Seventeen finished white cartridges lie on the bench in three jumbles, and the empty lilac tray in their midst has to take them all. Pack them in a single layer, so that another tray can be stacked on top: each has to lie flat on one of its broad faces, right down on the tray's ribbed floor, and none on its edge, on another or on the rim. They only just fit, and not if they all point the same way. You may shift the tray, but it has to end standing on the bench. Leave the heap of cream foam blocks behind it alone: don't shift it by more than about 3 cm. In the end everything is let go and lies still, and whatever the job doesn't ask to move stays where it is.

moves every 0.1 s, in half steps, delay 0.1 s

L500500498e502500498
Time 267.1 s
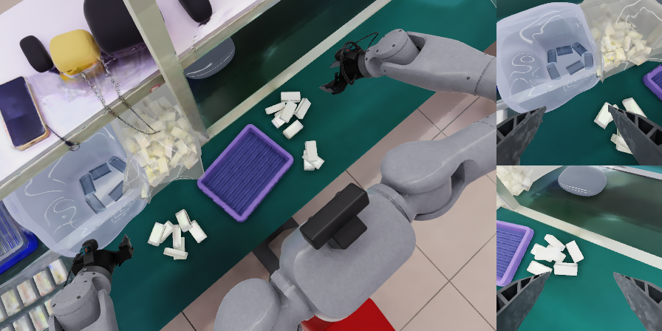C576 R560727379451584524546501589082e640635316 L406724253482583552595502530082e458629167

L502504490498502502500e506502496
L505508480498506502500e510506490
L511512473498510502500e515508483
L512516467496510504500e519514479
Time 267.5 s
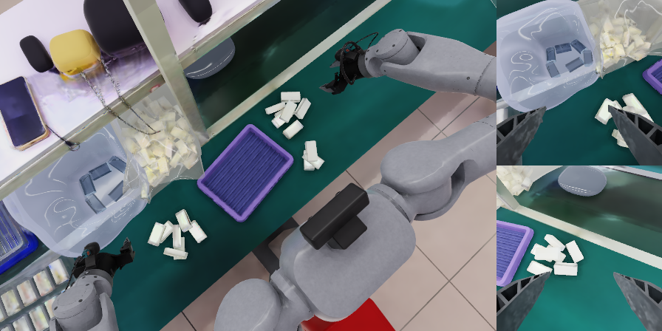C576 R560727379451584524546501589082e640635316 L407725250483584551597504526082e460631165

L518520463494512504500e523518477
L528524463496516502500e525524475
L534530464496516500500e527530475
L542538466496518498500e527536475
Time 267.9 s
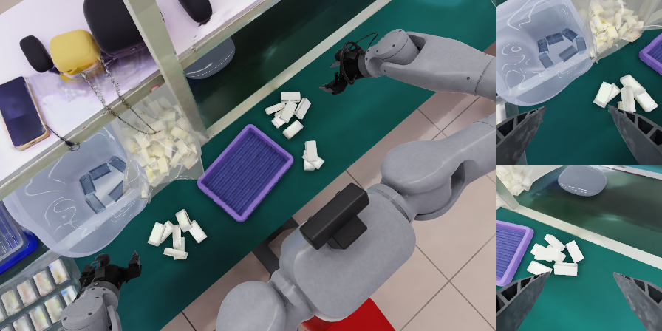C576 R560727379451584524546501589082e640635316 L412731241487586549599507515082e465635160

L551542474498520496500e527542477
L555546481498520496500e525546479
L560546489498522496500e521548483
L562544499500524494500e519550487
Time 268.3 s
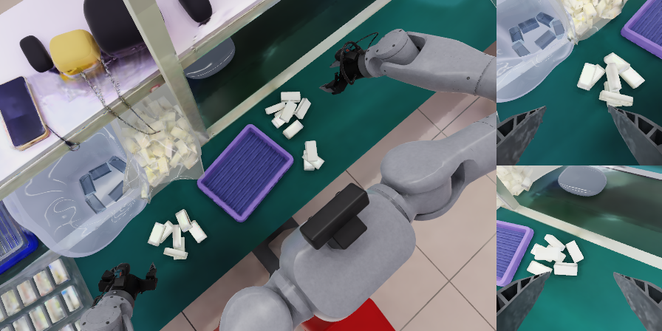C576 R560727379451584524546501589082e640635316 L423741236497588547600505498082e469644156

L562544505500522494500e516550491
L559540509502520494500e514546495
L555532513502520496500e510542498
L543526514500518496500e506536500
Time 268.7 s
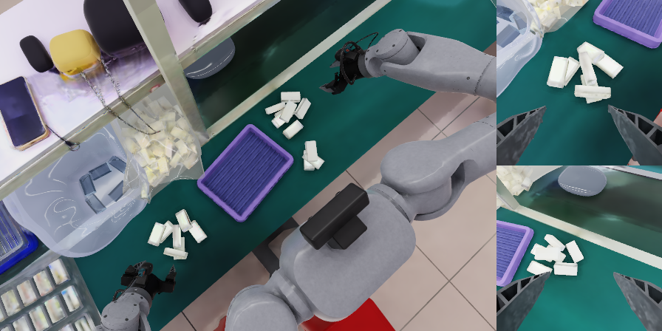C576 R560727379451584524546501589082e640635316 L435750236507589546598501482082e472652155

L533518514502514496500e504528502
L516510509502506500500e502516500
L506504502e502506500
hold
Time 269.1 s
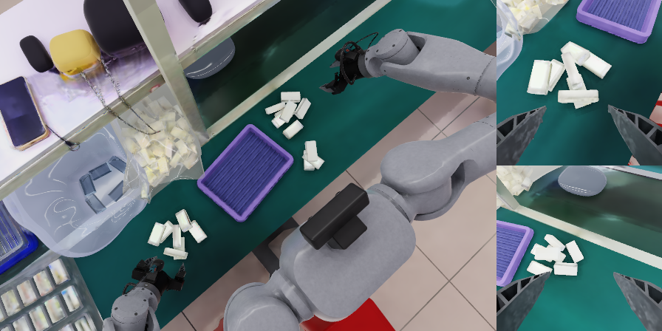C576 R560727379451584524546501589082e640635316 L440752238511588545597500476082e472657155

hold
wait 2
L502510506
L505522512
L505526514
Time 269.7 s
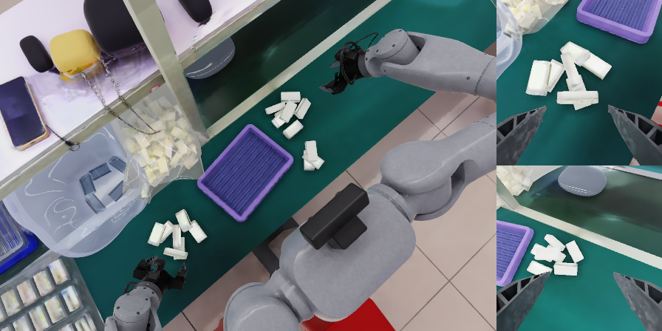C576 R560727379451584524546501589082e640635316 L440755239511588546597501476082e471657155

L505526514
L503526514
L503526514
L503526514
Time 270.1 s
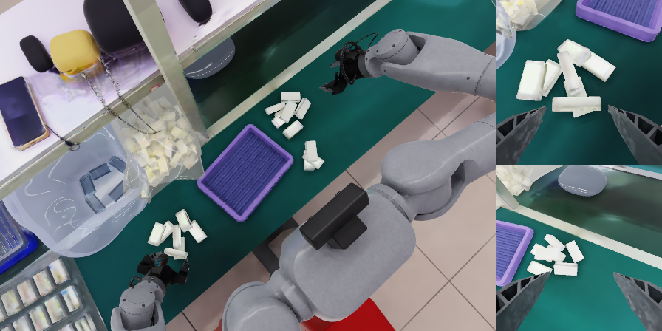C576 R560727379451584524546501589082e640635316 L441760242511588546597500476082e467657158

L502520510
L502512506
L500508504
L500504502500500498475
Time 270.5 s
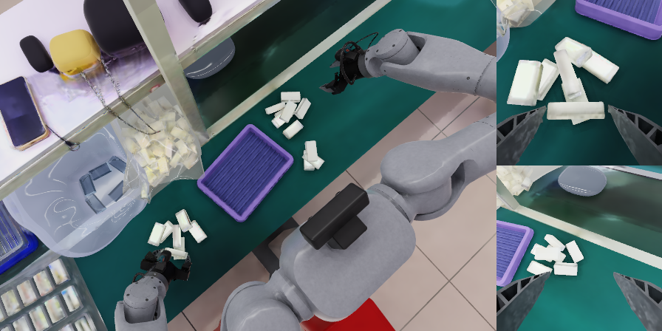C576 R560727379451584524546501589082e640635316 L442763243511588546597500476082e464657160

L498502500500500500475
L498500500500500500487
L498500500500500500490
L498500500500500500490
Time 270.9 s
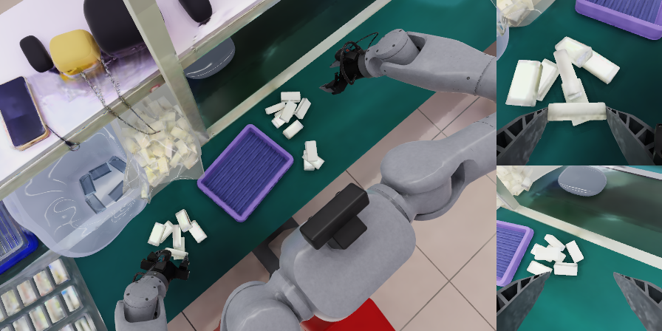C576 R560727379451584524546501589082e640635316 L442763244511588546597500476068e464657160

L500500500500500500490
L500476500
L500450500
L498428502
L498418502
L498448502
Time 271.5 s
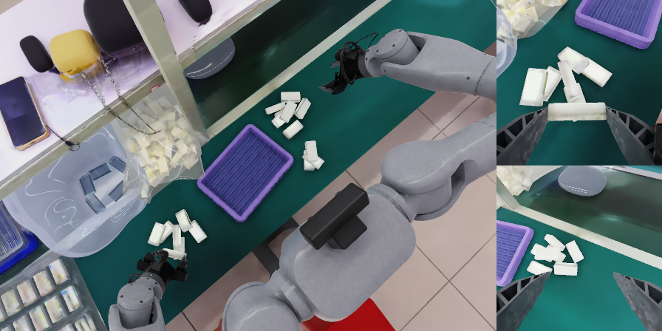C576 R560727379451584524546501589082e640635316 L442750243512589545597499476068e469657157

L498482502
hold
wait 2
L502504494496502500490e498498500
L503514482488508505490e490492504
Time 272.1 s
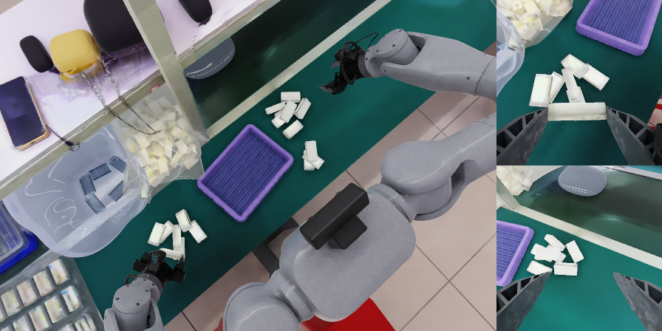C576 R560727379451584524546501589082e640635316 L442749242511589543597500475068e470656156

L504524466478518509490e478484509
L506530450469528512490e469480516
L501534440461534516490e459478522
L495534436457538520490e453476528
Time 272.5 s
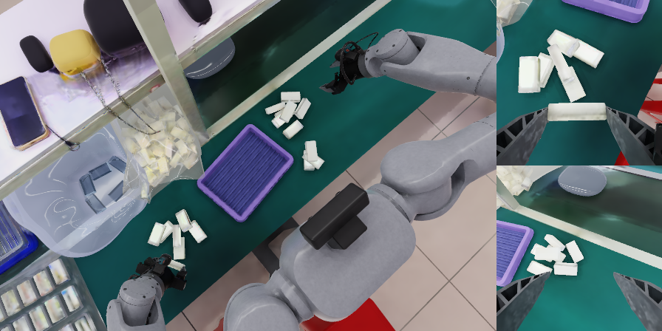C576 R560727379451584524546501589082e640635316 L441755232508597522591502459068e465653159

L489528438455542522490e448478535
L483522447457544522490e448484541
L478516461461546524490e448490545
L475510477467544526490e450494546
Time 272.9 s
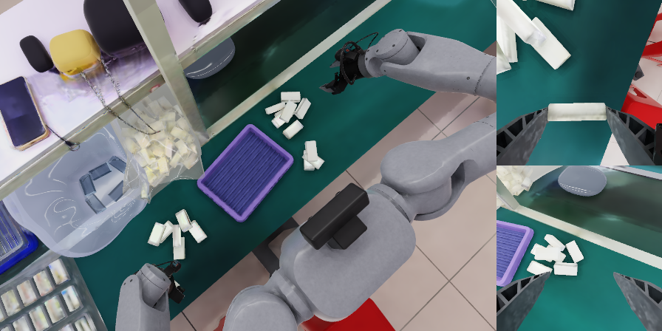C576 R560727379451584524546501589082e640635316 L436759220491599490574500433068e456650166

L478508495473542525490e454500548
L484508509479538523490e460508546
L493506518485534519490e468512542
L497504522491528514490e476512535
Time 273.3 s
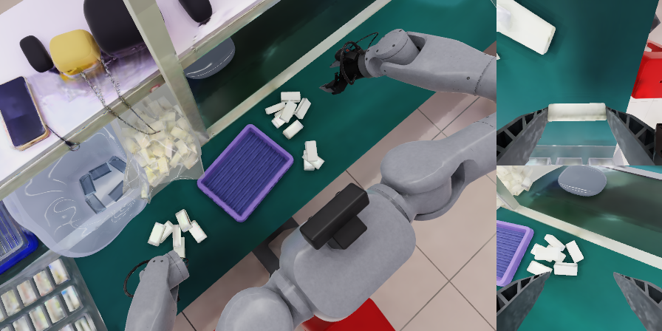C576 R560727379451584524546501589082e640635316 L430760221467592480551500414068e447651175

L499504522494520510490e481510527
L501502516496512504490e489506519
L502502510e494504508
L502502504
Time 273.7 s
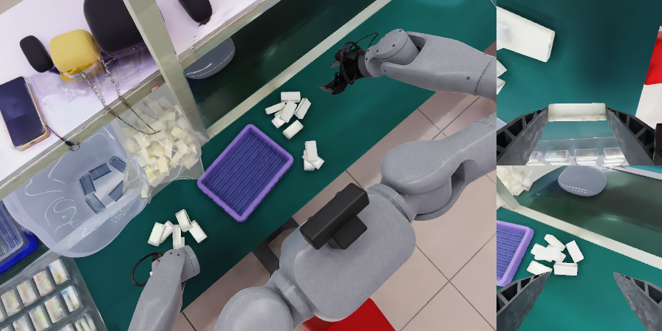C576 R560727379451584524546501589082e640635316 L430760224462591481545500411068e445652178

hold
hold
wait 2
L500512500
L502524502
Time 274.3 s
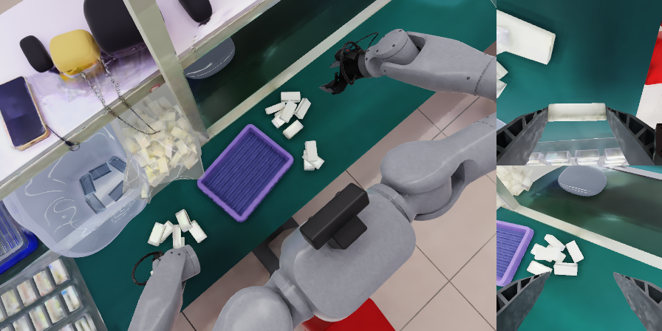C576 R560727379451584524546501589082e640635316 L430762225462591481544500410068e444653180

L506530500
L506528498
L504520498
L502512498
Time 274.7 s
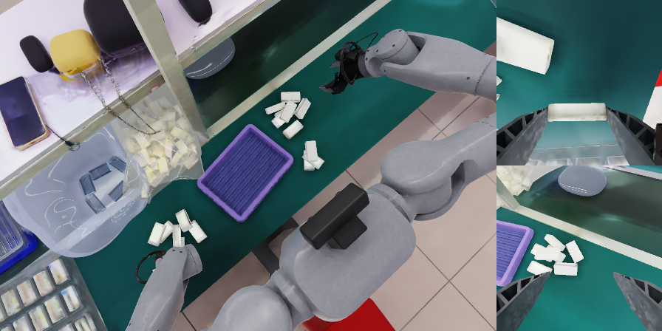C576 R560727379451584524546501589082e640635316 L431766225462591481544500410068e443654182

L500506498500498500515
L500502496500498500515
L500500498500500500510
hold
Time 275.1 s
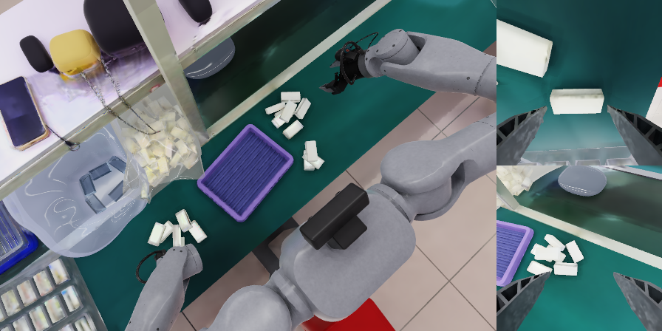C576 R560727379451584524546501589082e640635316 L431767225462591481545500410081e442654183

hold
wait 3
L502476500
L502452500
L498428504
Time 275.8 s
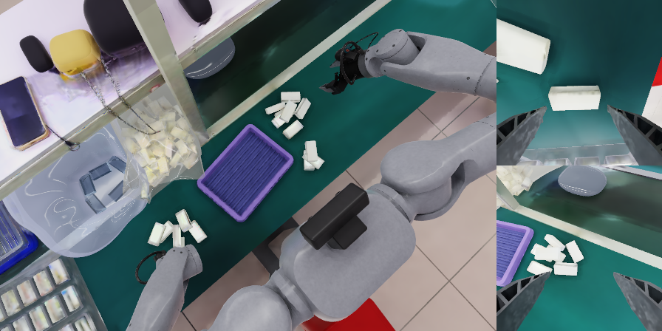C576 R560727379451584524546501589082e640635316 L432760224463591480544498410081e445653179

L496416506
L496446506
L496482506
hold
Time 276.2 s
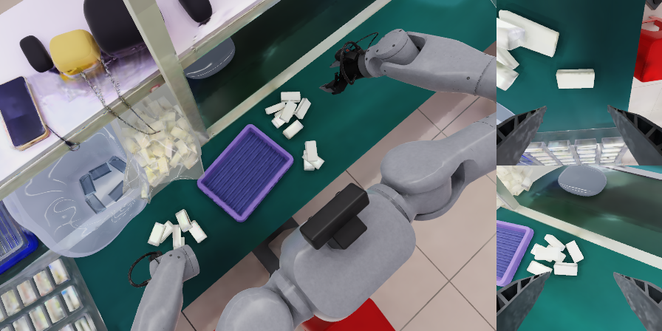C576 R560727379451584524546501589082e640635316 L431752224463591481545499410081e449650173

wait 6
L496500498e502500498
L487500489500498498500e508498490
L479502475498496494500e515498481
L472506465498494490500e523502473
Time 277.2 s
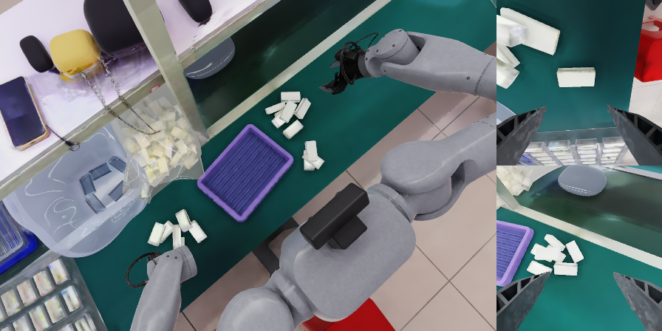C576 R560727379451584524546501589082e640635316 L429752222466592480545497411081e451650171

L472510465499492488500e531510469
L479516473505492484500e534520466
L491522484511492479500e537528468
L502528498515494477500e537538472
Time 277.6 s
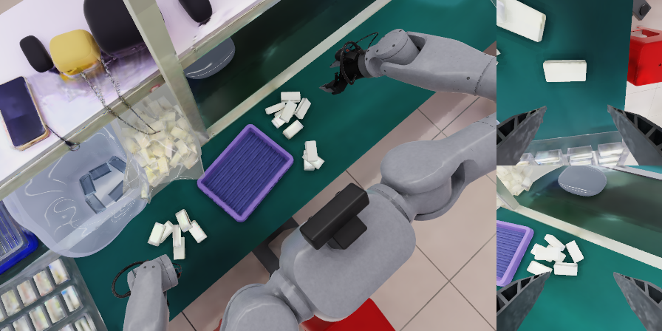C576 R560727379451584524546501589082e640635316 L427755217478596482547494412081e456654166

L513532513519496475500e533546480
L519532529521498475500e527548487
L520528537521500479500e520546495
L518520535517502483500e514538499
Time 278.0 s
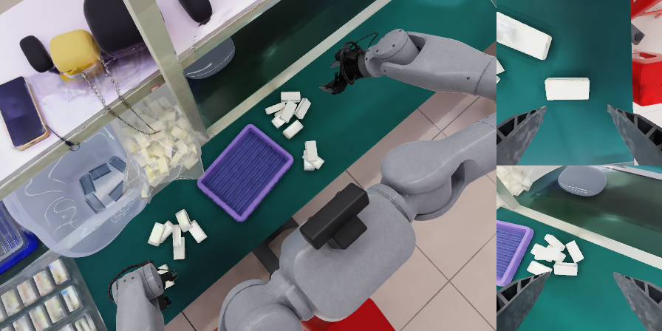C576 R560727379451584524546501589082e640635316 L431761222496600495546498411081e461661163

L511512523512500489500e508524500
L502506510e504510500
hold
hold
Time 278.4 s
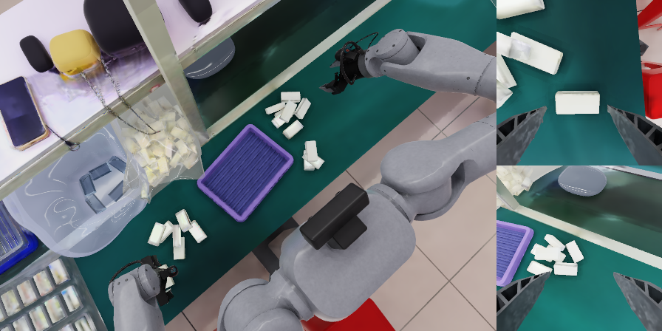C576 R560727379451584524546501589082e640635316 L432763225500600500546500411081e463665163

L502502498
L502502498
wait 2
L502514498
L502526498
L500528498
L498526500
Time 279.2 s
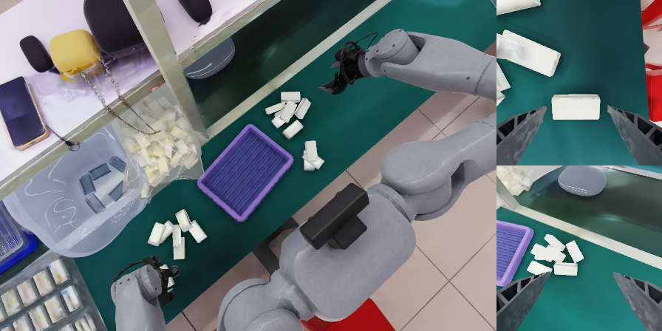C576 R560727379451584524546501589082e640635316 L433768225501600500546500411081e462665164

L498518500
L496508500
L496504502
L496502502500500502476
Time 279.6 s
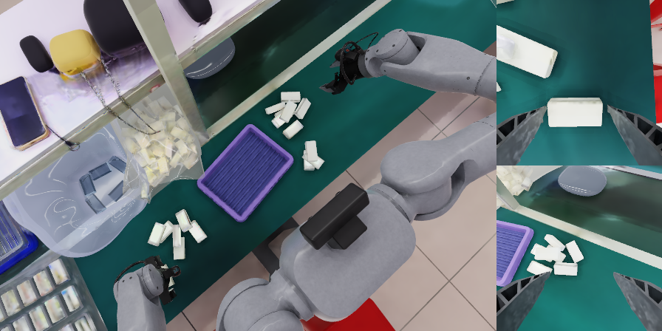C576 R560727379451584524546501589082e640635316 L433770225501600500546500411081e460666165

L498500502500500502476
L498500500500502500487
L500500500500502500491
L498500500498500500491
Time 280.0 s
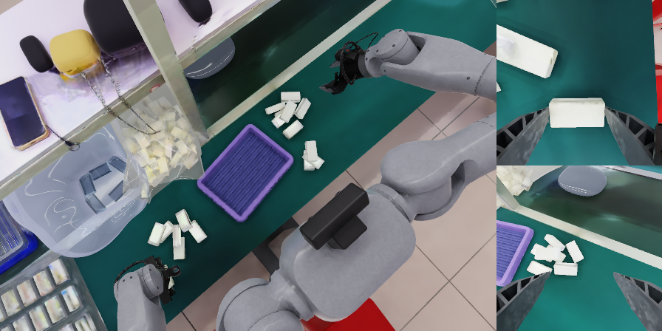C576 R560727379451584524546501589082e640635316 L433770225501600500546500411068e460665165

L498500500498500500490
L500474500
L500450500
L513428521
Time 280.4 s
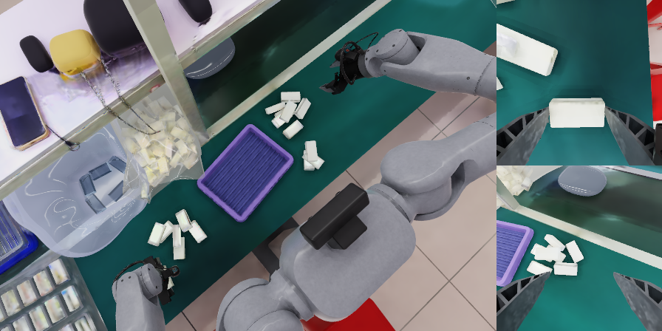C576 R560727379451584524546501589082e640635316 L432765225500600499546499411068e461665164

L526418537
L517448529
L505484512
hold
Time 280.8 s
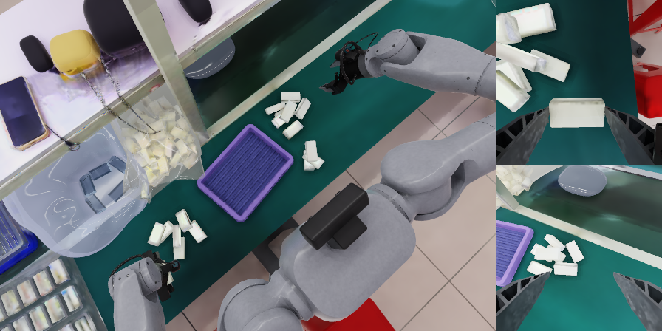C576 R560727379451584524546501589082e640635316 L435755229500600499546499411068e462664163

hold
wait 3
L500498504502500502490e502500500
L499496512504498500490e496496502
L499496524508498498490e486486507
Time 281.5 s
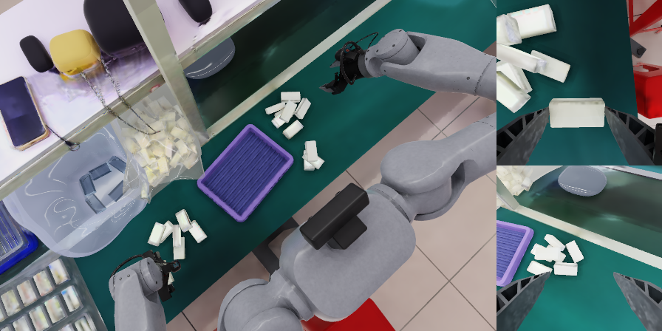C576 R560727379451584524546501589082e640635316 L436755230501600501546500411068e462663163

L496492536510498500490e475478513
L496488544510496498490e467470520
L499486554512496497490e461466526
L495484564514496497490e457462532
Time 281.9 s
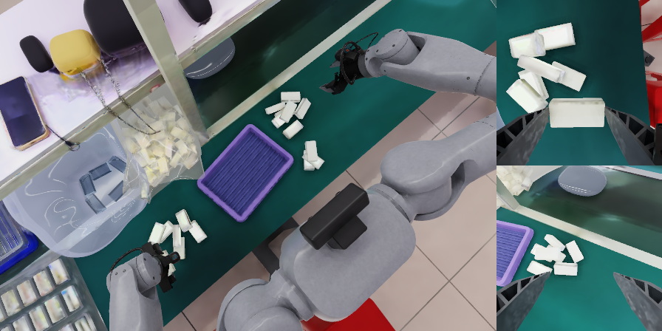C576 R560727379451584524546501589082e640635316 L436752240503599510549508413068e456658167

L499482572514494497490e454458540
L500480578514492497490e452454548
L504482582514492497490e451454556
L504484586514490497490e453456564
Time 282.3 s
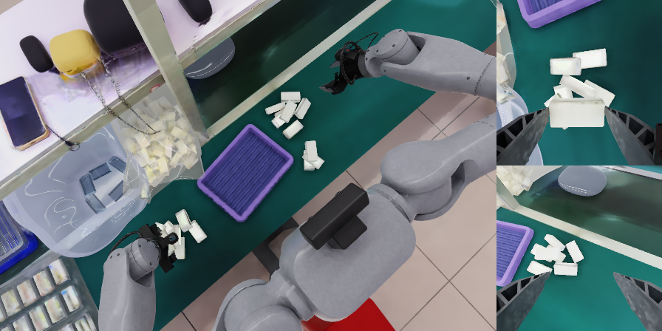C576 R560727379451584524546501589082e640635316 L436748257504597523555517418068e447650176

L512486588512488497490e453456574
L510486590508488500490e456458582
L516492589506488500490e460464590
L522500585504486500490e467468596
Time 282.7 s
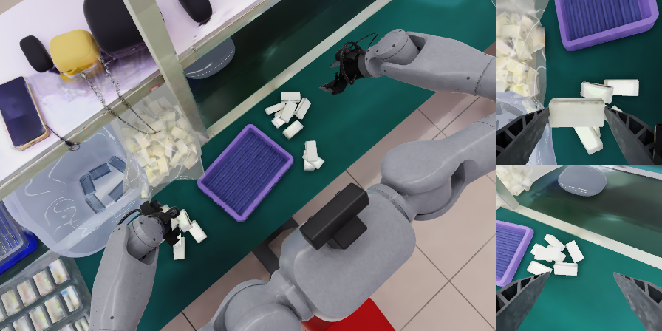C576 R560727379451584524546501589082e640635316 L440745279503595532566522428068e438641194

L528506579502488502490e473472599
L531510573500488502490e479478603
L537514564496488504490e487484603
L541518556494490506490e493490604
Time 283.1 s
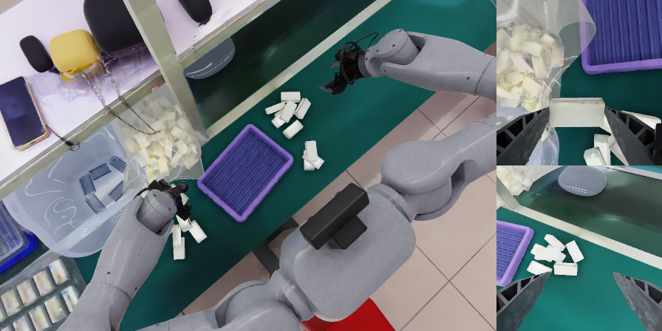C576 R560727379451584524546501589082e640635316 L445746291499595532573523435068e434637211

L548522548492492506490e501494602
L548526536490494506490e507500598
L551526530488496507490e512504592
L551524522488498509490e516506587
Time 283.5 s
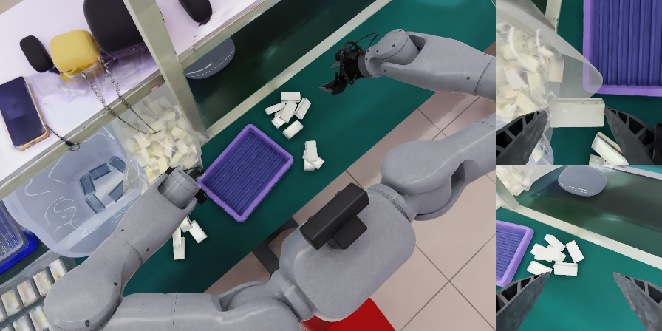C576 R560727379451584524546501589082e640635316 L456751299492597524576522439068e435637232

L553522516490500508490e520508579
L548520508488500507490e521510569
L544518504488500507490e521510561
L536514504492502506490e520510551
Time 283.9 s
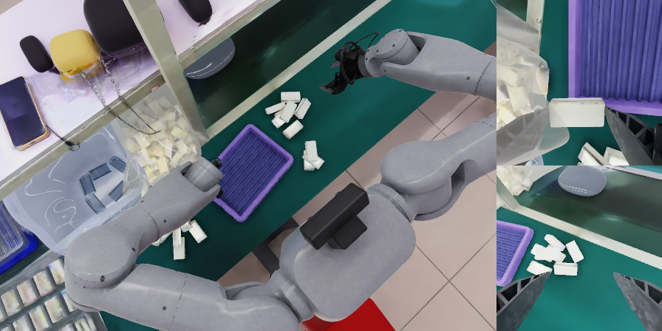C576 R560727379451584524546501589082e640635316 L464755301487598517576521439068e438638244

L532512500494504506490e516508539
L522508499494502504490e513508529
L516506499e509504518
L504502504e504502508
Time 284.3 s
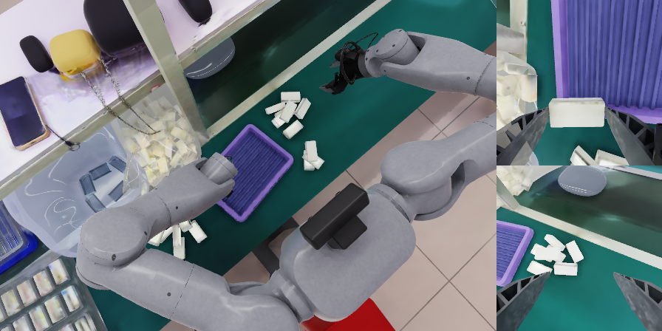C576 R560727379451584524546501589082e640635316 L470756300485598513575520437068e441639250

hold
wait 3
L504512498
L510522496502500500490
L510520494
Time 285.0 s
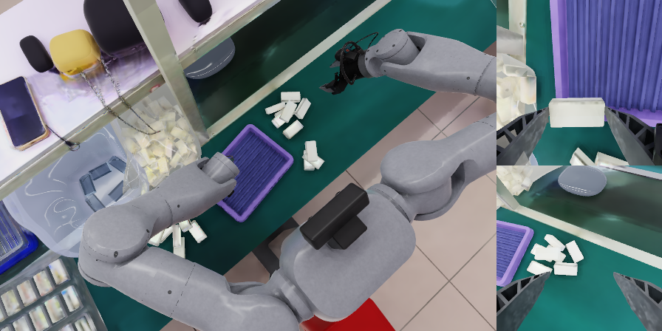C576 R560727379451584524546501589082e640635316 L470758300484598515575521437068e442640252

L504522494e515492523
L500526498e517490529
L492528498
L494526498
